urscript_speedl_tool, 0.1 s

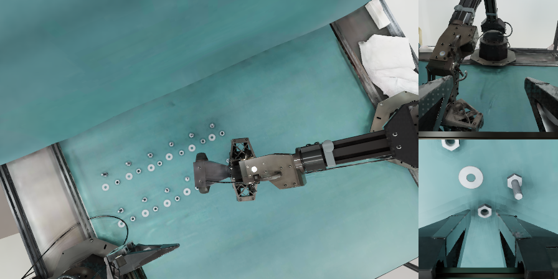R 87 742 -2, 3 100 1, -9 -1 100, 21. L -45 453 -161, 89 -3 45, 45 -1 -89, 62. Camera 760, 0 99 11, 100 0 0

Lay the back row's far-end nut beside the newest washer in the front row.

speedl(in_tool([-0.003, -0.003, -0.123, 0.00, 0.00, 0.00]), a=5) # right
rq_move(169) # right
speedl(in_tool([0.000, 0.000, 0.000, 0.00, 0.00, 0.00]), a=5) # left
rq_move(0) # left
